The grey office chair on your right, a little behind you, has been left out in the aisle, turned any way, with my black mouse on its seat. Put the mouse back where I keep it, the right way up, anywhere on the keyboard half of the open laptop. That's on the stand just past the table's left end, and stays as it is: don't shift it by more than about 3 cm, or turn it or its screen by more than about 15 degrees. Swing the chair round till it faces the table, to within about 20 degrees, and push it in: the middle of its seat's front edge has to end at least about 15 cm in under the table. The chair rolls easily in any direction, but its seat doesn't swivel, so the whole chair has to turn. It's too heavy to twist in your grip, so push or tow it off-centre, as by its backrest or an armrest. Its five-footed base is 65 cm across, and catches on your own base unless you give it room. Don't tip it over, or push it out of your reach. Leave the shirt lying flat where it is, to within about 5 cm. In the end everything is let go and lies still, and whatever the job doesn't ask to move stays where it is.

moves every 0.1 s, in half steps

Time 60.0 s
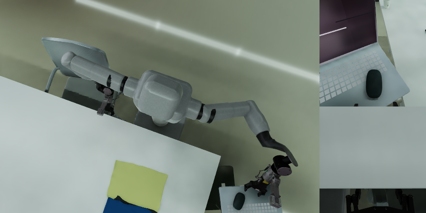C580 R399862293473578444406491533069e385740346 L627779174475572435407500536069e622759287

R501502506
R500502504
R507468521
R518434538
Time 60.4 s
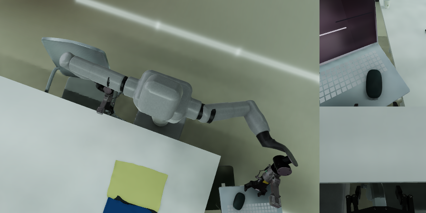C580 R400858295472578444406491534069e383737343 L627779174475572435407500536069e622759287

R526424547
R527424549
R519458531
R510490513
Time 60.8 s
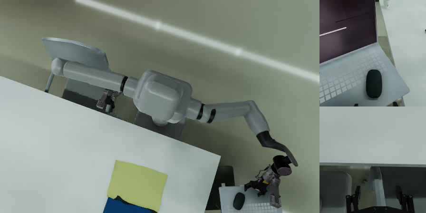C580 R403846303473579445406491533069e379728333 L627779174475572435407500536069e622759287

hold
hold
hold
hold
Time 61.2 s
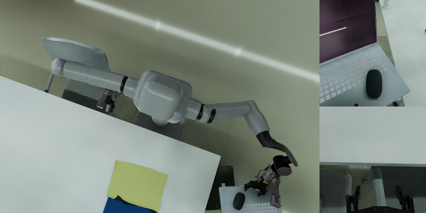C580 R404846303473579445406491533069e379728333 L627779174475572435407500536069e622759287

hold
hold
hold
hold
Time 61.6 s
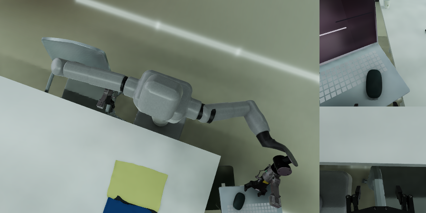C580 R404846303473579445406491533069e379728333 L627779174475572435407500536069e622759287

hold
hold
hold
hold
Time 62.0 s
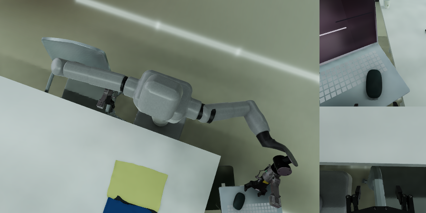C580 R404846303473579445406491533069e379728333 L627779174475572435407500536069e622759287

done
